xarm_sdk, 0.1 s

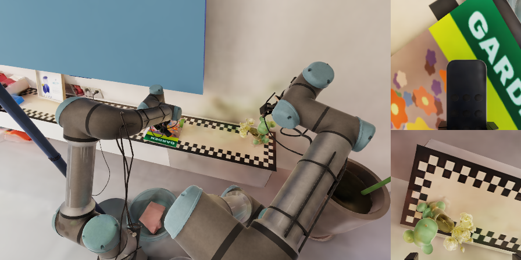R 374 -366 405, 47 1 -88, -1 100 0, 87. L 668 164 41, 0 0 -100, -66 75 0, 37. Camera -232 -19 951, 70 -2 -72, -3 -100 0
right.set_servo_cartesian([373.7, -366.2, 404.6, 180.0, 27.8, -179.2])
right.set_gripper_position(844)
left.set_servo_cartesian([667.6, 163.8, 41.1, 179.9, 0.0, -138.9])
left.set_gripper_position(358)

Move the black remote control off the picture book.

right.set_gripper_position(850)
left.set_servo_cartesian([669.6, 168.7, 54.5, 180.1, 0.1, -138.9])
left.set_gripper_position(0)
